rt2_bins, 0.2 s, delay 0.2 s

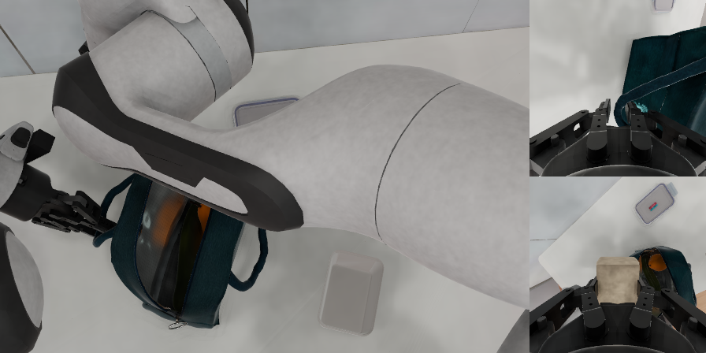R 489 137 299, 6 13 -99, -59 -80 -14, 52. L 399 241 80, -27 -65 -71, -11 -71 70, 24. Camera 99 20 1017, 35 -4 -93, -11 -99 0

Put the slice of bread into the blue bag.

0 114 125 93 128 127 132 219 128 128 128 128 128 128 182
